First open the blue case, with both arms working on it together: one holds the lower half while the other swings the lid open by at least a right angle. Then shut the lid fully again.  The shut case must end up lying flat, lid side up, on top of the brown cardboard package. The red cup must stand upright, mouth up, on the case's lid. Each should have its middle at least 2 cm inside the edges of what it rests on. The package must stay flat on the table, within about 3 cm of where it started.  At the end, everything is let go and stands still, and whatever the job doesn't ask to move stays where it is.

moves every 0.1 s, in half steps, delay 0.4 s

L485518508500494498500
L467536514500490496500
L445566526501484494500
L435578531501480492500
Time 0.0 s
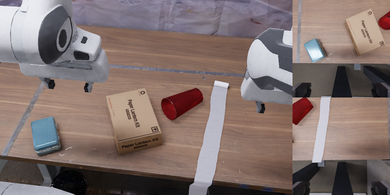C546 R579638367500600499599500486078e564550253 L454635384500600502599500487079e441550270

L427586534501478492500
L426586536501478490500
L428590536501478492500
L430592536501478492500
L435596535501478492500
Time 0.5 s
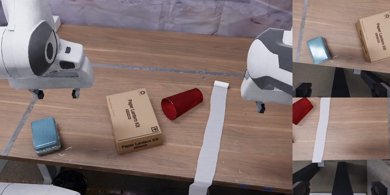C546 R579638367500600499599500486078e564550253 L442649389505600502600495501078e442547281

L439598533501478490500
L455596527501480490500
L468592522501480492500
L485572514502488496500
L495554509
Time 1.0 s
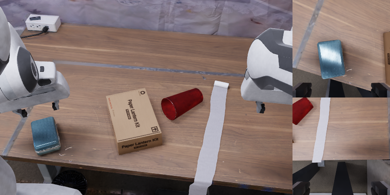C546 R579638367500600499599500486078e564550253 L422675397513599504596487525078e440545313

L501522506
L498506502
hold
hold
hold
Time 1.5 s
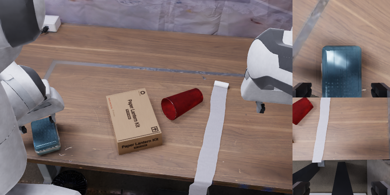C546 R579638367500600499599500486078e564550253 L418692400516599505593483533078e441551334

hold
L506500499500498498500
L510500499
L508506499
L504512500
L500516500
L498518502
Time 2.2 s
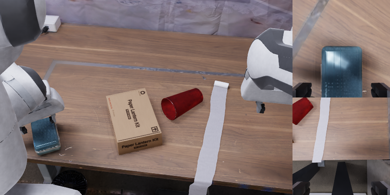C546 R579638367500600499599500486078e564550253 L419692400517598506593482534078e441551335

L498516502
L498510502
L500510502
L500512502
L498514500
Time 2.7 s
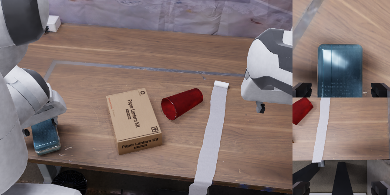C546 R579638367500600499599500486078e564550253 L419695400517598506592482534078e441553338

L500510502
L503506506500500502500
L507506505499500506500
L506506503497500510500
L508506503495500513500
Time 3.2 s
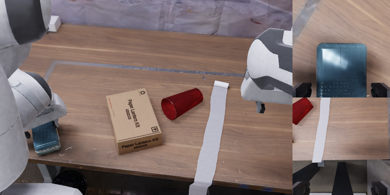C546 R579638367500600499599500486078e564550253 L420697400517598506592482534078e442554340

L504504500495498511500
L500506500495500511500
L500506502495500513500
L504508502495500513500
L508510501495500511500
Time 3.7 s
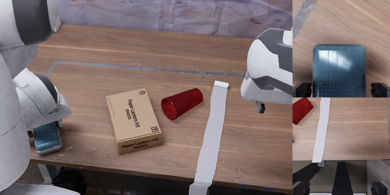C546 R579638367500600499599500486078e564550253 L422698401510599504593490534078e444555342

L506512501497500508500
L502514504
L500510504
L500512502
L498514502
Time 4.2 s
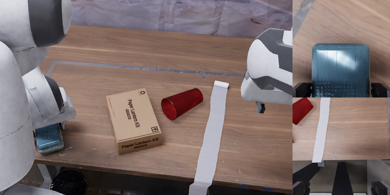C546 R579638367500600499599500486078e564550253 L423700401502600500594498534078e447556344

L498518500
L498518502
L500516504
L500512502
L500506502500500500460
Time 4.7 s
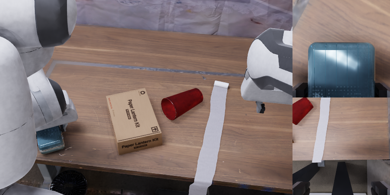C546 R579638367500600499599500486078e564550253 L423704401500600500594500534078e448558347

L500502502500500500460
L500500502500500500460
L500500502500500500460
L500500502500500500460
L500500500
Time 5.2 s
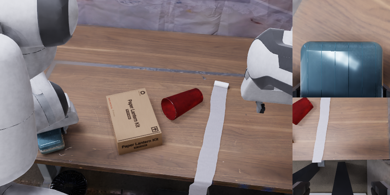C546 R579638367500600499599500486078e564550253 L423706401500600500594500534077e448559349

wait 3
R490506515505490510500 L498484500500496500490
R481512530510480519500 L498466500500494500490
R469522552515470530500 L502436500500480500490
R463526562520464536500 L502422496500466500490
R456526573523458542500 L506416495498462500490
R456526573523456544500 L506416497498460500490
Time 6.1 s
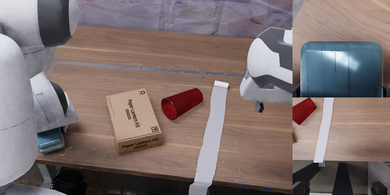C546 R577638368496600502599504491078e566550255 L423704402500600500593500536077e448558347

R456526575523456544500 L518416500498460502490
R458526575523456544500 L528418501498460502490
R456526575523456544500 L545430503498458502490
R458524577523456546500 L553440508500458500490
R458524577523456544500 L570458512500460502490
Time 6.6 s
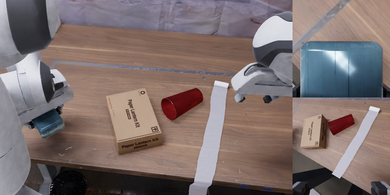C546 R566646386456589512586538535078e576546276 L425682402501600500574499567077e445548327

R458526575525456544500 L576468514498460502490
R458526575525456544500 L580484515498460502490
R460526575523456544500 L580490515500458500490
R462524573523456544500 L582500515500458500490
R458524573523456542500 L582502517500458500490
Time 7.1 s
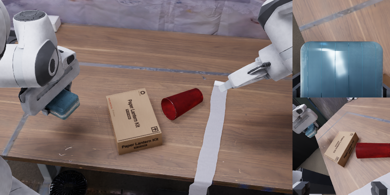C546 R554652405422562502544553573078e572549310 L440668405500600500543500590077e439545313

R453526568523454542500 L583502519500458502490
R449526566523454542500 L582504517500460502490
R444530554521454544500 L582504517500458500490
R439530547523454542500 L582502517500458500490
R431530528523454542500 L581502519500458500490
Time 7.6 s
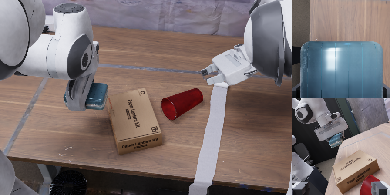C546 R542659422408530476490541591078e565570344 L462667409500600500505500600077e445545316

R427530512522454540500 L582502517500458500490
R435526493515466529500 L574502516498464500490
R446522486510480515500 L566502513498468502490
R464510484505494506500 L545500511500482500490
R472506485 L533500508
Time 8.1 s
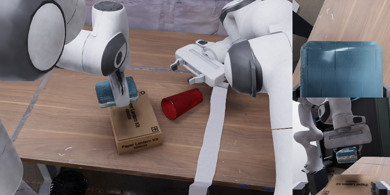C546 R524667430418503442443508582078e566597362 L484668413501600500466500594077e453547322

R487506491 L513500505
R498502496 L502500504
hold
hold
hold
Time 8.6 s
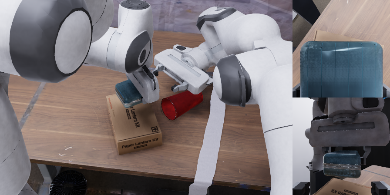C546 R514670426423500436436501577078e563607365 L495668415500600500453500588077e459549326

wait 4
R494500497
R487500491
R483500488
R483498488
R485496490
R491498493
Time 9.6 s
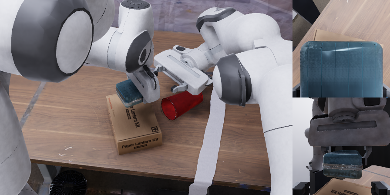C546 R513670426423500436436501577078e563606365 L495668415500600500453500588077e459549326

R489500493
R485500492
R483498490
R487498491
R493498495
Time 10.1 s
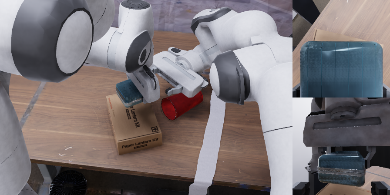C546 R510670423423500436436501577078e561603364 L495668415500600500453500588077e459549326

R501500492502502500500
R503498488502504500500
R501498488500510498500
R497498490500514500500
R495498490500514500500
